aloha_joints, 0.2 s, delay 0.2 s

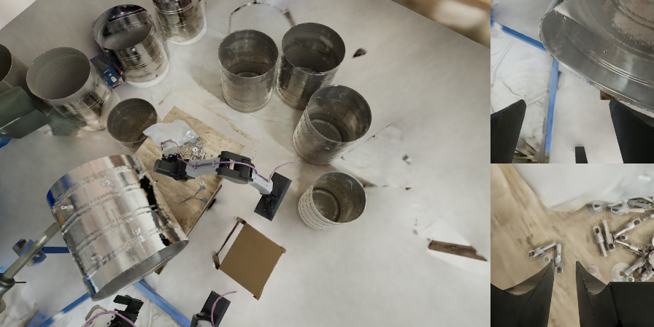R joints 20 119 82 -15 39 44, 497 -217 62, 67 -41 -61, -58 -81 -9, 22. L joints 16 58 75 -51 14 10, 275 352 305, 83 -2 -56, -2 -100 0, 87. Camera -9 -16 1324, 14 -27 -95, -88 -48 0
[0.273, 1.018, 1.304, -0.897, 0.241, 0.167, 1.00, 0.357, 2.077, 1.434, -0.258, 0.676, 0.776, 0.25]

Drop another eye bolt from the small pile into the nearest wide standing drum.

[0.273, 1.018, 1.304, -0.897, 0.241, 0.167, 1.00, 0.376, 2.096, 1.442, -0.257, 0.686, 0.776, 0.26]
